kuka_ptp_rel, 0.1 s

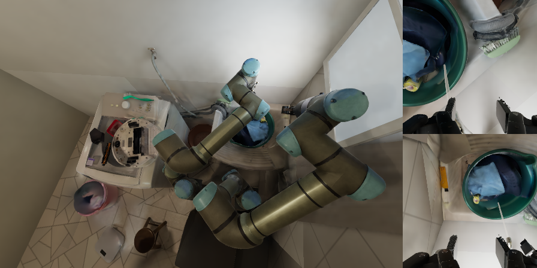R joints 47 -111 77 -77 -75 -39, 400 -307 768, 44 -3 -90, 2 100 -2, 50. L joints 48 -71 63 -96 -80 5, 632 -116 576, 30 -2 -95, 67 71 20, 54. Camera 51 -45 1375, 32 19 -93, 15 -98 -15

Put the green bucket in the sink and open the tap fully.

R: PTP_REL {A1 -0.07, A2 0.55, A3 -1.29, A4 0.80, A5 0.08, A6 -0.05}
R: GRIP(50.5)
L: PTP_REL {A1 -0.05, A2 0.25, A3 -0.56, A4 0.22, A5 0.08, A6 0.26}
L: GRIP(53.4)
